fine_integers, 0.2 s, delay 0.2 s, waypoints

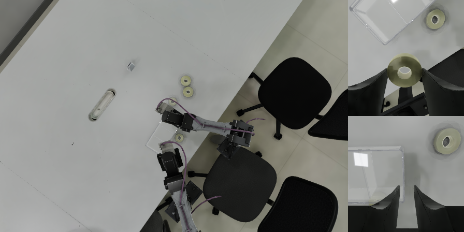R 333 -86 77, 44 4 -90, 14 -99 2, 24. L 213 94 145, 42 -26 -87, -54 -84 0, 59. Camera 261 7 1466, 6 -7 -100, -76 -65 0
33315,-8620,7692,-30469,-2171,-7060,2447,21348,9402,14467,27923,-8151,7364,5872

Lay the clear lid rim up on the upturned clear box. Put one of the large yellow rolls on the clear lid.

35121,-11793,11510,-30050,-2115,-7752,3658,30385,3904,12904,27979,-8252,7341,1793
